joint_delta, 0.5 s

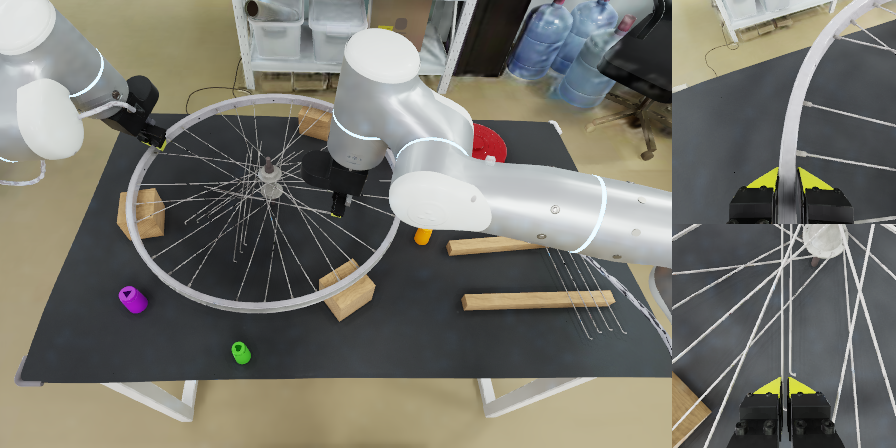R joints -12 -72 45 94 -84 8 -5, 621 -19 75, 3 12 -99, 98 -19 0, 4. L joints 3 -45 15 73 31 50 22, 797 388 84, 32 -13 -94, -39 -92 0, 14. Camera 150 15 722, 56 -4 -83, -1 -100 4

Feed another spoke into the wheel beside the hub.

R500492497497495507507496 L500500500500500500500486
